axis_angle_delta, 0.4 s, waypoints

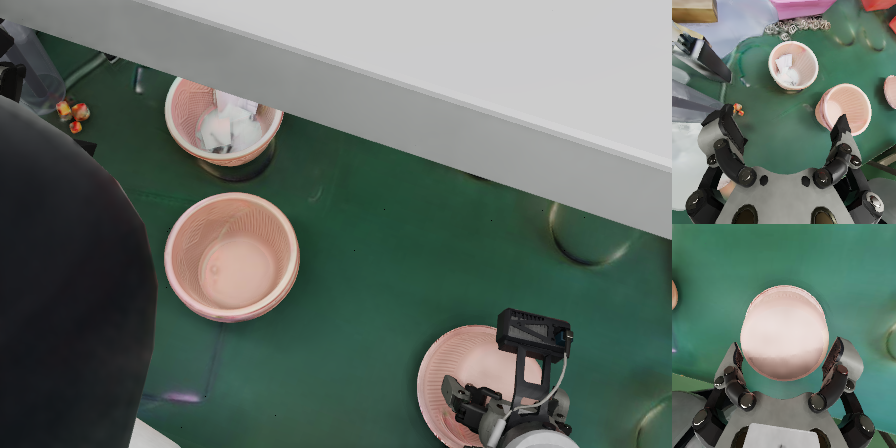R 330 -241 92, 45 24 -86, 26 -96 -13, 116. L 359 312 225, 71 -33 -62, -28 -94 19, 117. Camera 155 -126 949, 30 15 -94, 45 -89 0

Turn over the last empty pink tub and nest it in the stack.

right position: 1.5 1.8 6.0; rotation: 0.93 -0.37 -0.02 22.0; gripper: 7.5
left position: 3.3 -7.3 0.2; rotation: -0.89 0.44 -0.06 24.5; gripper: 9.4
